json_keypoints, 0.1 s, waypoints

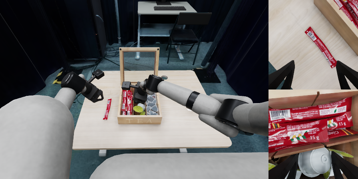R 562 48 68, 23 32 -92, 97 -16 19, 52. L 529 253 133, 36 -30 -88, -65 -76 0, 66. Base. Camera 64 62 653, 70 0 -72, -1 -100 0
{"right": {"points": [534.3, 9.0, 178.3, 527.3, 53.5, 61.4, 597.2, 41.6, 75.0]}, "left": {"points": [486.2, 289.2, 238.9, 500.9, 220.4, 132.6, 556.8, 285.5, 132.8]}, "base": [0.0, 0.0, 0.000]}

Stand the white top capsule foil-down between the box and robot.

{"right": {"points": [529.9, 8.5, 209.3, 524.6, 51.9, 92.6, 590.1, 40.4, 104.9]}, "left": {"points": [485.2, 288.7, 238.6, 501.1, 219.7, 132.5, 556.6, 286.2, 132.9]}}
